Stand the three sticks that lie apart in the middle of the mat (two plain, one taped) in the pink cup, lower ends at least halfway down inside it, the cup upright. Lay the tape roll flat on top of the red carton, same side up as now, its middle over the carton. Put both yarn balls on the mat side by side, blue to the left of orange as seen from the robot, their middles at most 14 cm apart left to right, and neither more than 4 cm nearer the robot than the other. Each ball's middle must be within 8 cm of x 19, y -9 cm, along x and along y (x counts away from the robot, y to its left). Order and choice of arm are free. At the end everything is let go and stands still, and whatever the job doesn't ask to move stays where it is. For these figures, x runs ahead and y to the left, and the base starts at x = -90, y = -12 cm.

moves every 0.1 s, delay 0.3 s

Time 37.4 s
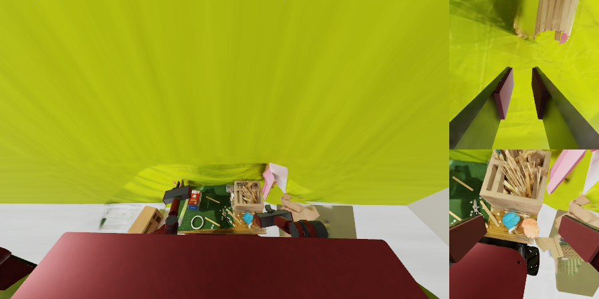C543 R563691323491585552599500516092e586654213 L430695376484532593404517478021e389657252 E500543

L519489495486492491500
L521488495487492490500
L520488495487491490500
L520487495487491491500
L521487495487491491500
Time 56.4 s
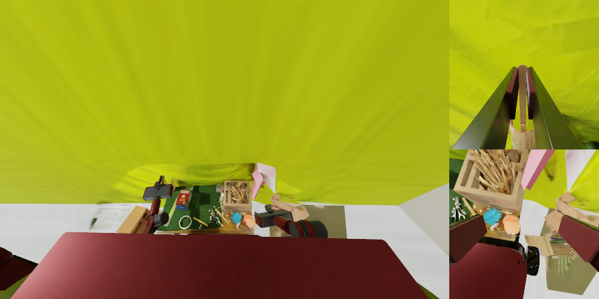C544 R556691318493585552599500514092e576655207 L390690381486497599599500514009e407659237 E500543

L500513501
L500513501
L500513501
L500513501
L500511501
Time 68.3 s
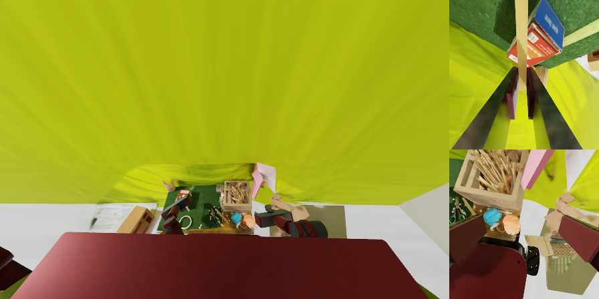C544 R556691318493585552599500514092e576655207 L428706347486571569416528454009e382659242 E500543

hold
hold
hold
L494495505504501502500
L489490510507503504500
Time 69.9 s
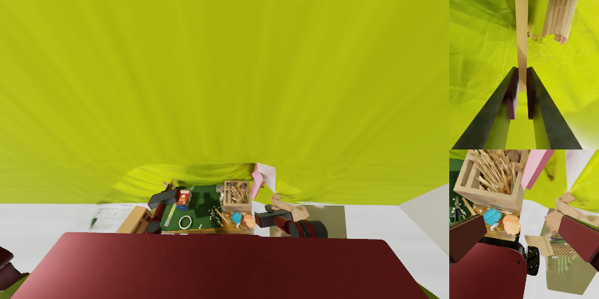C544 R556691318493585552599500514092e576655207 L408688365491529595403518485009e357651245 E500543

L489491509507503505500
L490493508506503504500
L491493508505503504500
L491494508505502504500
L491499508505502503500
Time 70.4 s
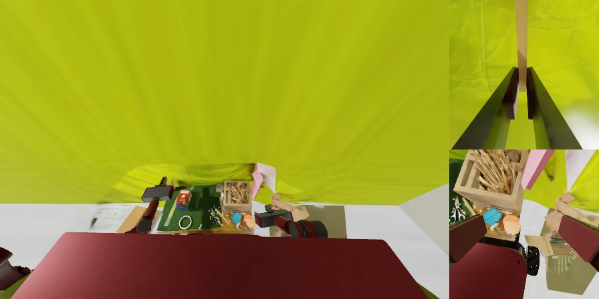C544 R556691318493585552599500514092e576655207 L400681373498509600400508498009e348646250 E500543

L491504508504502502500
L491506509503502503500
L491505509503502503500
L491505508503501502500
L494503505
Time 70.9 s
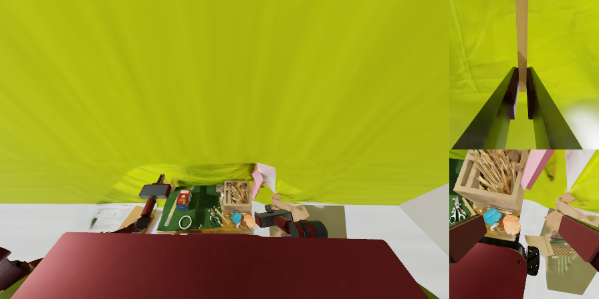C544 R556691318493585552599500514092e576655207 L395680378502500600400503502009e345643255 E500543

L498506503
L499512502
L499513502
L500513501
L500513501
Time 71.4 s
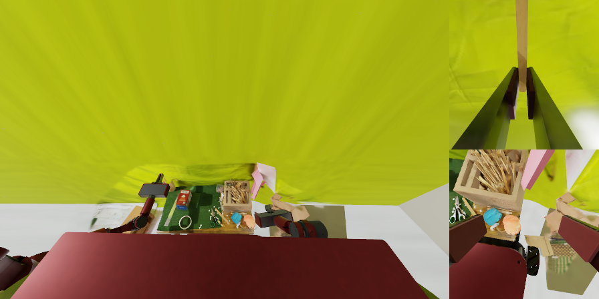C544 R556691318493585552599500514092e576655207 L391684381503497600400501503009e345643259 E500543

L500513501
L499513501
L500510502
L500511501
L501512500
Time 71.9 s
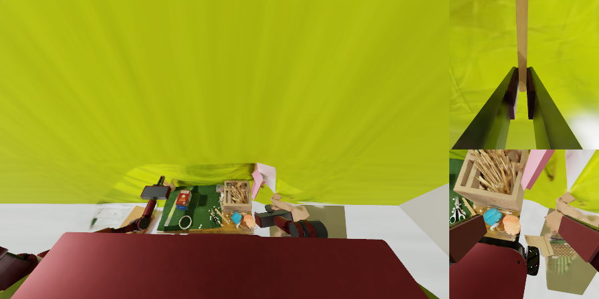C544 R556691318493585552599500514092e576655207 L391691382503497600400501503009e349644262 E500543

L501513501
L500513501
L500513501
L501513500
L501513501
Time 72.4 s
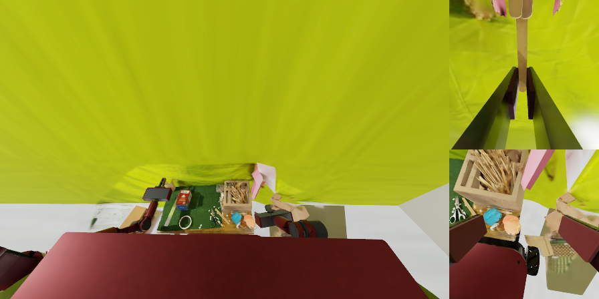C544 R556691318493585552599500514092e576655207 L391698382503497600400501503009e354646265 E500543

L501508501
L501508500
L500512500
L500514501
L501508501
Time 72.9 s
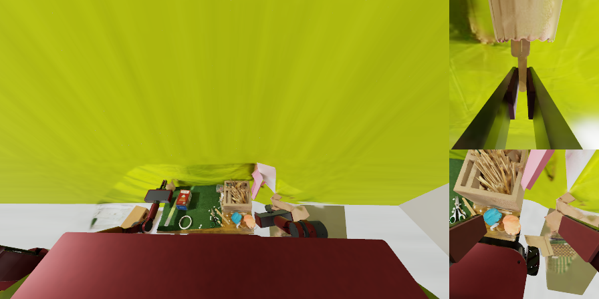C544 R556691318493585552599500514092e576655207 L391705382503497600400501503009e359647268 E500543

L501502501500501501513
L500500500500501501513
hold
hold
hold
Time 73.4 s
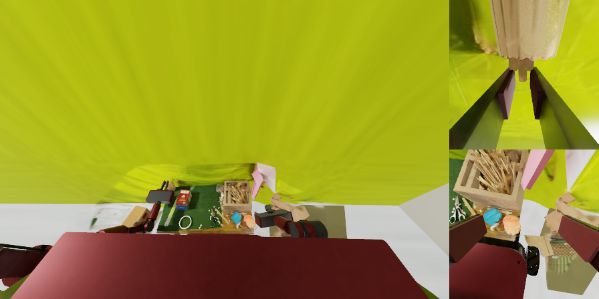C544 R556691318493585552599500514092e576655207 L391708383504496600400500504019e363648271 E500543

hold
L503493492499499500500
L505485484498499499500
L507485483491498497500
L509486486485497496500
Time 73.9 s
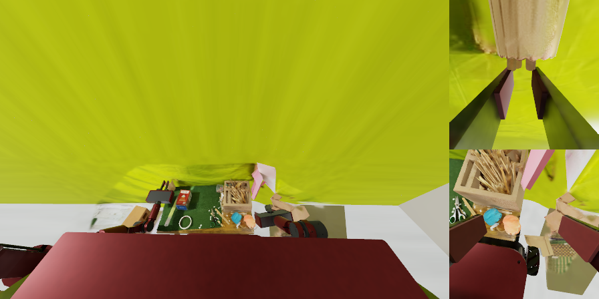C544 R556691318493585552599500514092e576655207 L392707382504496600400500504021e362648269 E500543

L510488487483496495500
L511488489483495495500
L512488489484495494500
L513488489483495494500
L513489489483495494500
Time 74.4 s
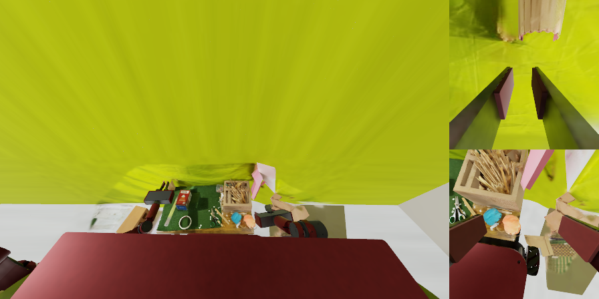C544 R556691318493585552599500514092e576655207 L396700375498519598400504498021e351647255 E500543

L514488490484495494500
L514487490483496495500
L514486490483496494500
L514485491484495495500
L514485491484495496500
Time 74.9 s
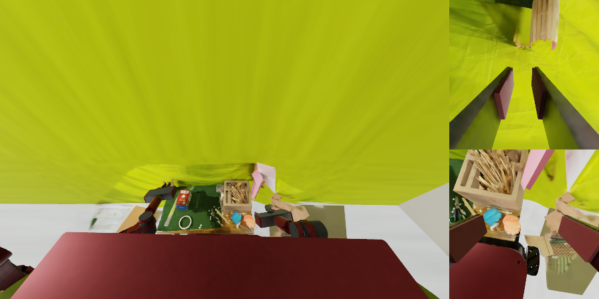C544 R556691318493585552599500514092e576655207 L403693369493549587401509486021e352648252 E500543

L514485491484496495500
L514485491483496495500
L514485491484496496500
L514486491484496496500
L510489494488497496500
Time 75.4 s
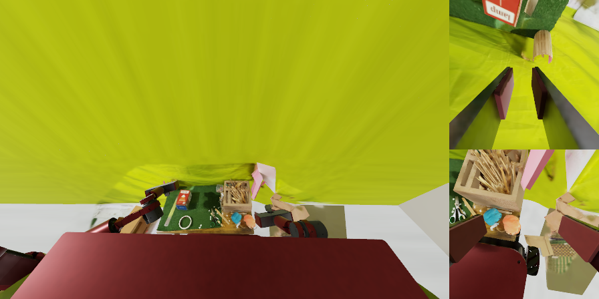C544 R556691318493585552599500514092e576655207 L410686363491575566404511475021e357648265 E500543

L507491496492498497500
L504495498496499499500
L501498500e506502501
hold
hold
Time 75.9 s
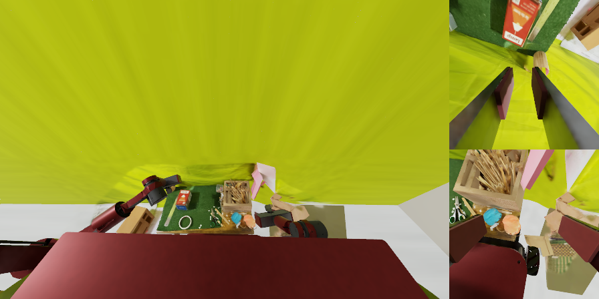C544 R556691318493585552599500514092e576655207 L416680359493588546406510467021e366647278 E500543

hold
hold
L503508498498499500500e504502499
L512531492493499499500e512506495
L524557481488498497500e521511490
L532576469483496495500e528514486
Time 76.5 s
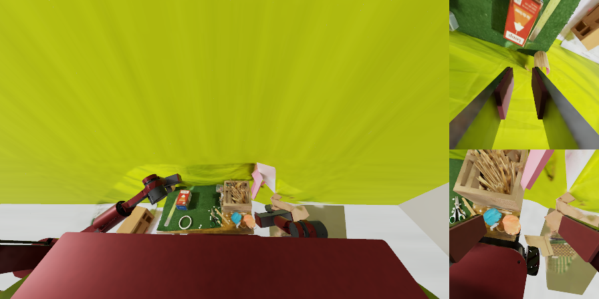C544 R556691318493585552599500514092e576655207 L417681359493589546406509467021e369648277 E500543

L538585457480495494500e533514484
L539581449480495494500e534513483
L538573446481495495500e532511484
L531555453485495496500e526507487
L519531470491497497500e515504491
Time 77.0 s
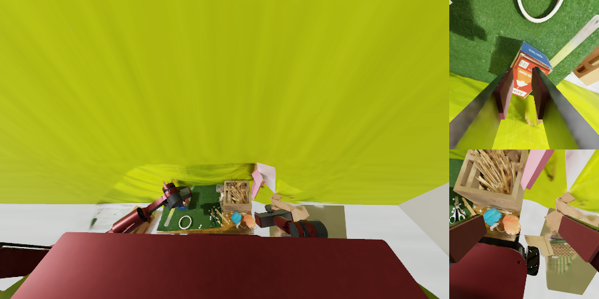C544 R556691318493585552599500514092e576655207 L431716343496598519409504459021e381653272 E500543

L508511487497499499500e506502496
L502502498
hold
hold
hold
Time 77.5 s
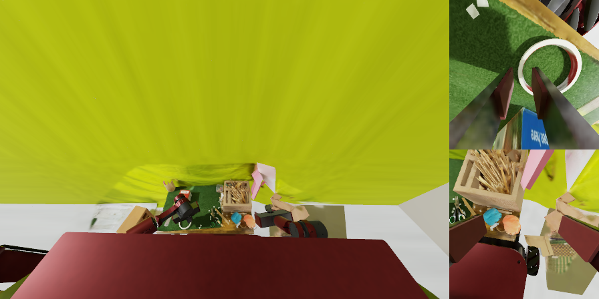C544 R556691318493585552599500514092e576655207 L440737326500600500412500453021e390656266 E500543

L501504499
L502508499
L501509500
L500509500
L500507500
L500505500
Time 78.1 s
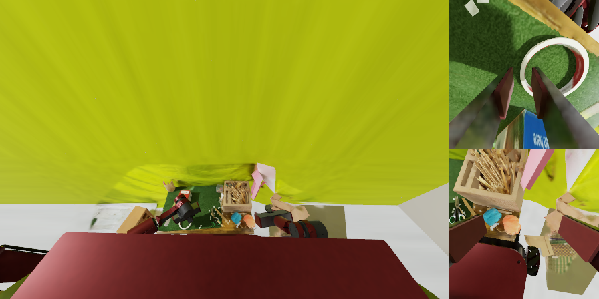C544 R556691318493585552599500514092e576655207 L441738326500600500412500453021e391656266 E500543

L500502500500500500484
L500500500500500500484
hold
hold
hold
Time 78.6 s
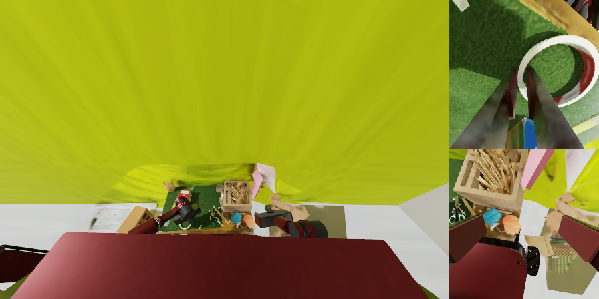C544 R556691318493585552599500514092e576655207 L441741326500600500412500453009e391656266 E500543

L500485500
L500471500
L500458502
L499448503
L495454519
L491463533
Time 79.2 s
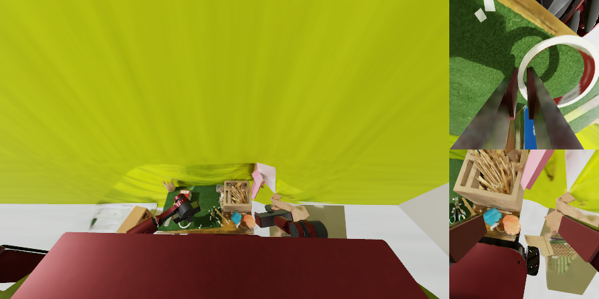C544 R556691318493585552599500514092e576655207 L441733326500600500412500453009e390656267 E500543

L493473531
L495482524
L497492513
L499498503
hold
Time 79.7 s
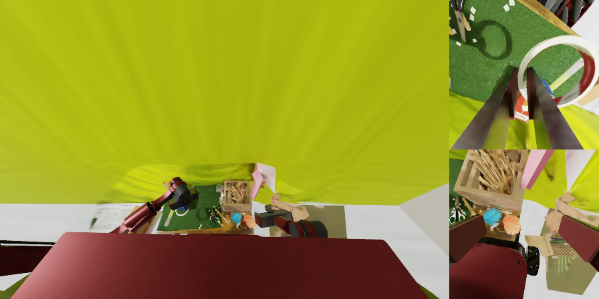C544 R556691318493585552599500514092e576655207 L439713338500600500412500453009e390652277 E500543

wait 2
L499503505e501498505
L497508520500501501491e503493515
L494514536e505487526
L490516545e506483531
L488514546e506481532
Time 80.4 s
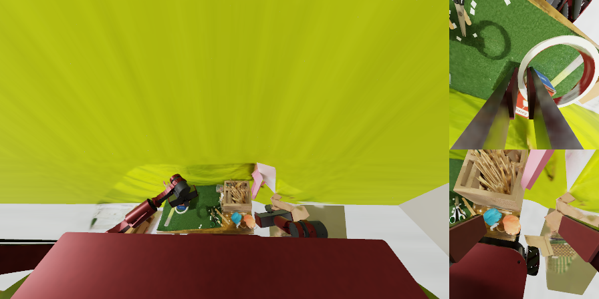C544 R556691318493585552599500514092e576655207 L438713341500600500411500454009e390650281 E500543

L489509539e505483528
L493505525500499499491e503488518
L498501510e501495507
L500499502
hold
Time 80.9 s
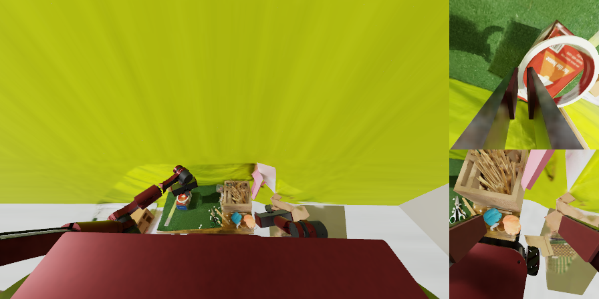C544 R556691318493585552599500514092e576655207 L433720362499600500411499454009e393643294 E500543

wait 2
L500503500
L500507500
L500507500
L500505500
L499504500
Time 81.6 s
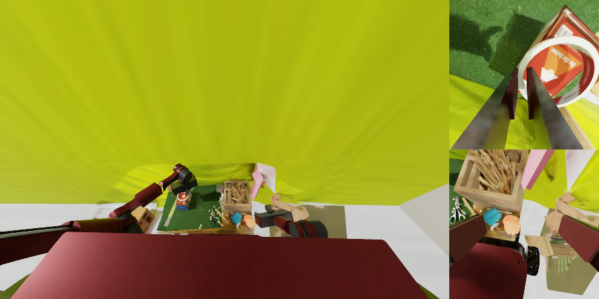C544 R556691318493585552599500514092e576655207 L433721364500600500411500453009e394641296 E500543

L500503500
L500501500500500500514
L500500500500500500513
hold
hold
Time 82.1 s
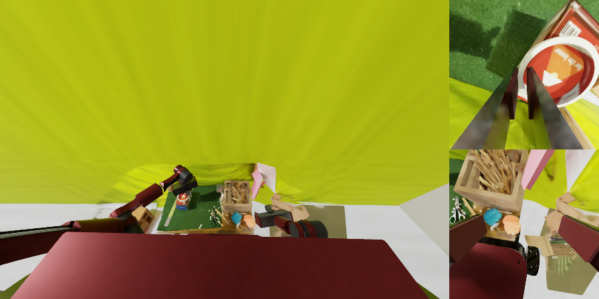C544 R556691318493585552599500514092e576655207 L433723364500600500411500453013e394642296 E500543

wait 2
L499486498
L497471495502500500500
L490464483509500500521
L482461471514500500521
L479463465515500500524
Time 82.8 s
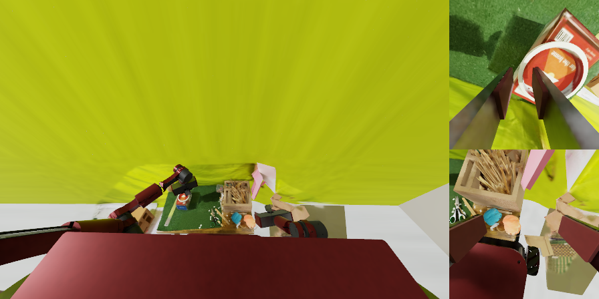C544 R556691318493585552599500514092e576655207 L433719363500600500411501454022e392643294 E500543

L478463466515500501520
L479463465515500500523
L479463466515500500519
L484473473511500501513
L489481480508500500509
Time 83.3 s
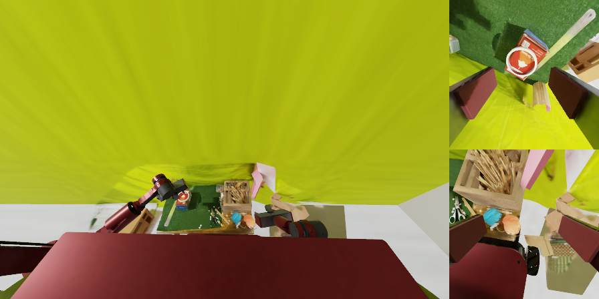C544 R556691318493585552599500514092e576655207 L423697349502596527412514455070e375651273 E500543

L494490490504500500500
L498499497
hold
hold
B500505500
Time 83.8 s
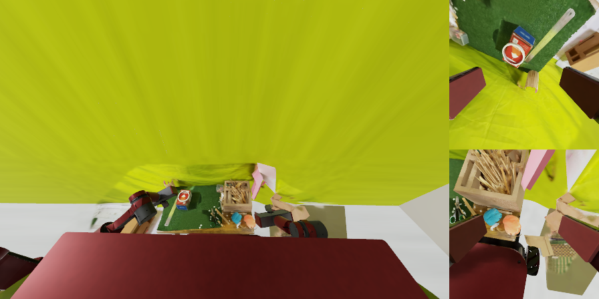C544 R556691318493585552599500514092e576655207 L416685339502591542412521458091e365653258 E500543

B500510500
B500515499
B500518499
B500519500
B500519500
B500519500
B500519500
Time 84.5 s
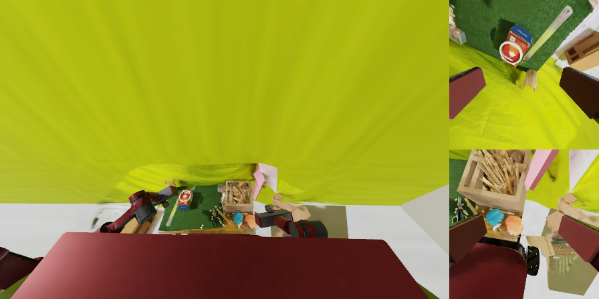C544 R555692318492585552599500516092e578655207 L415686337501591542412521457091e365653255 E500543

B500519500
B500519500
B500518500
B500518500
B499518500
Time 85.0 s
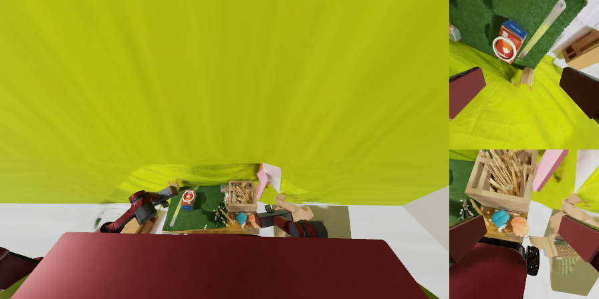C543 R556689322492585552599500515092e578653212 L417684342501591542412521457091e366651260 E500543

B499519500
B499519500
B499519500
B499519500
B499519500
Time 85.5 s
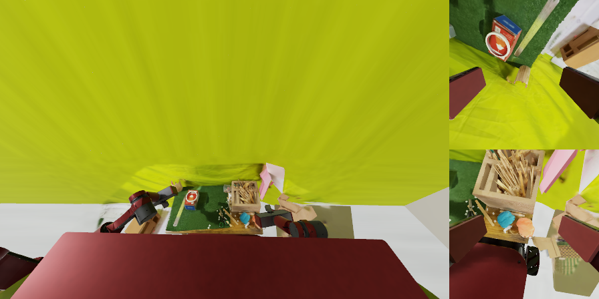C543 R556692318492585552599500516092e579655207 L416686336501591542412521456091e366653254 E500543

B499519500
B499514500
B499509500
hold
hold
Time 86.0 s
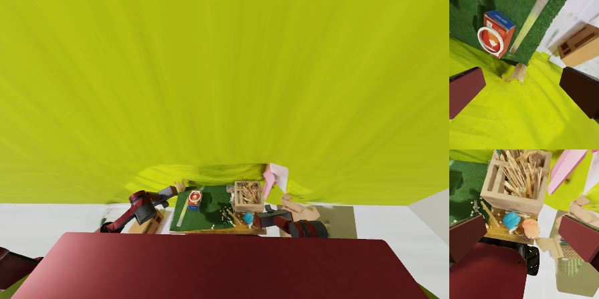C543 R563691323491585552599500516092e586654213 L423685341501591542413521456091e374652260 E500543

hold
hold
R500502501e500500500
R500510503499505500500e497500502
R500520506497510501500e492500506
R500528509497513501500e489500509
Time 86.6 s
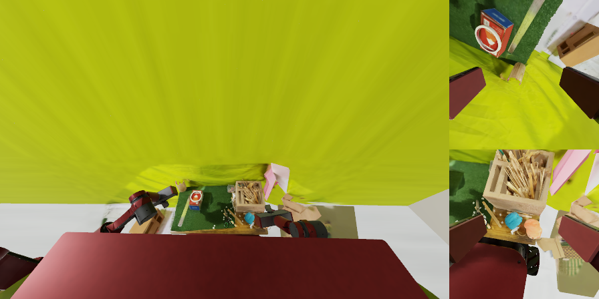C543 R555693320492585552599500515092e577656210 L415687340501591542412521457091e365654258 E500543

R498534510497516500500e486500511
R497537509496517500500e484499513
R493538509497516500500e482499515
R490538508498516499500e482498514
R487536507499515498500e481497515
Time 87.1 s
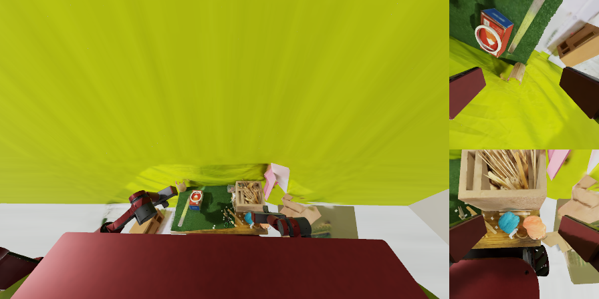C543 R555707324503588548600501491092e572656214 L415687340501591542412521457091e365654258 E500543

R485532505501512498500e483497513
R484527505502510499500e484496512
R485523503502508499500e486496511
R485518503502506499500e488497510
R487513502502503499500e491497508
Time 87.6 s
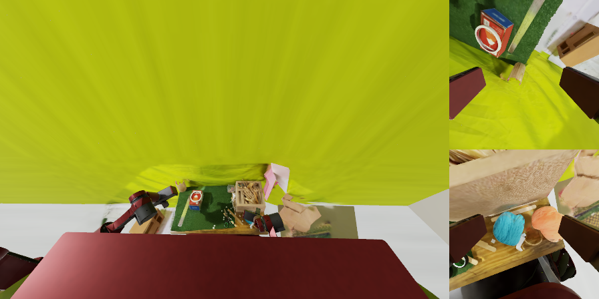C543 R549726328517588544593500464092e563655221 L415687340501591542412521457091e365654258 E500543

R493506501e495498504
R497502500e498499502
hold
hold
hold
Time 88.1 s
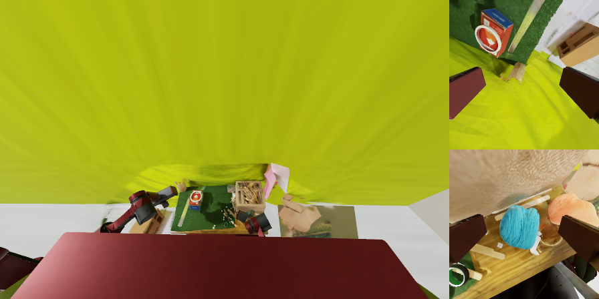C543 R544733329522587545590499457092e558654225 L415687340501591542412521457091e365654258 E500543

hold
R498501501500501500489
R495502502500501500489
R496505501
R499508500
R500509500
R500509500
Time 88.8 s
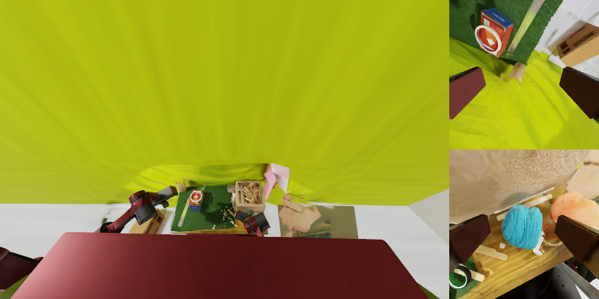C543 R542734329522587545590500456082e558653226 L415687340501591542412521457091e365654258 E500543

R500509500
R501509500
R501508501
R500508501
R500506500
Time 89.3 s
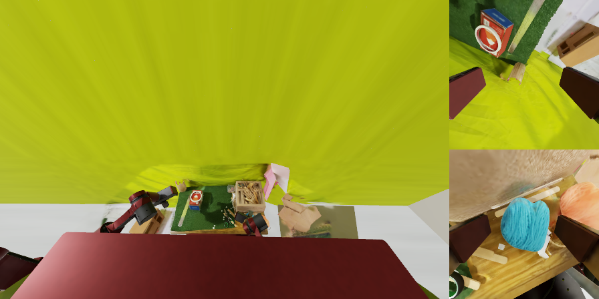C543 R542739329522587545590500456082e558654228 L415687340501591542412521457091e365654258 E500543

R500504500
R500502500500500500460
R500501500500500500460
R500500500500500500483
R500500500500500500484
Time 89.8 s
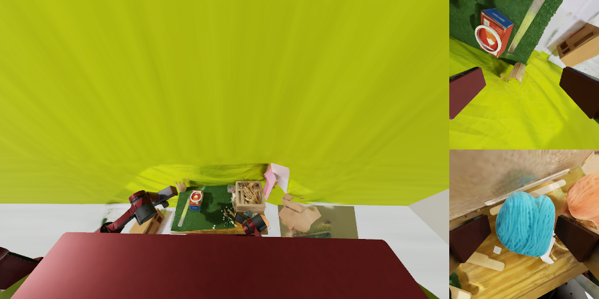C543 R542742329522587545590500456070e559654229 L415687340501591542412521457091e365654258 E500543

R500500500500500500484
R500499501500500500484
R500487499
R500474497
R493469495500496500490
R487467495501492500490
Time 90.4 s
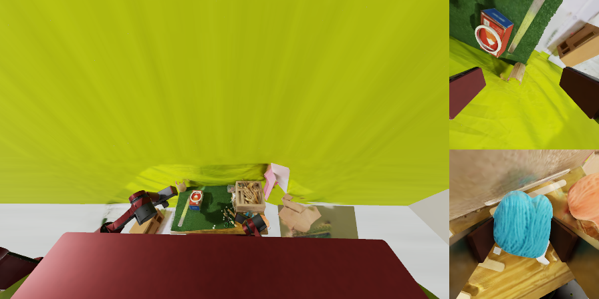C543 R542741329522587545590500456057e559654228 L415687340501591542412521457091e365654258 E500543

R483475496502487501490
R481484496501484501490
R480486496501484501490
R480487496502483500490
R480487496502483500490
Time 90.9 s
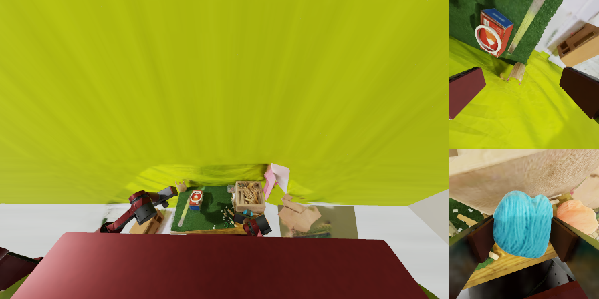C543 R536727327515586549596500471057e559653221 L415687340501591542412521457091e365654258 E500543

R480487496502483500490
R479486497502483501490
R479487497501483501490
R479488496501483500490
R480487497502484500490
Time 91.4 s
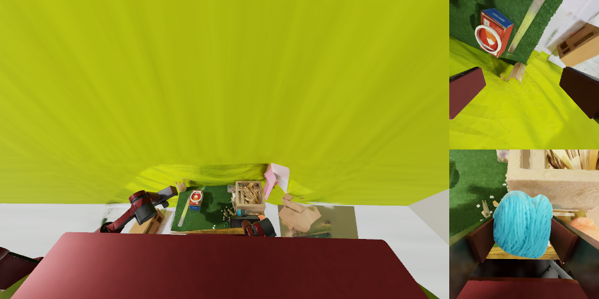C543 R524719326497584554600501503057e566655218 L415687340501591542412521457091e365654258 E500543

R485489498502487500490
R490493498501491500490
R495497499500496500490
hold
hold
